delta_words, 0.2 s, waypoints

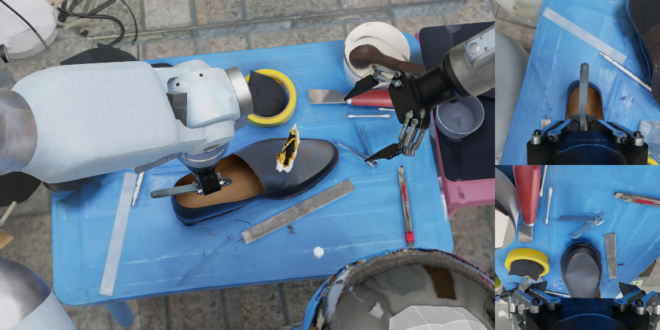R 162 1099 431, -72 66 -19, 25 -1 -97, 102. L -66 1093 343, -3 100 0, -37 -2 93, 11. Camera 1202, 0 95 32, 100 0 0

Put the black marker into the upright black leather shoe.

R right 0 open 1 L right 6 down 31 away 3 tipnear 1 cw 3 tipleft 1 close 11
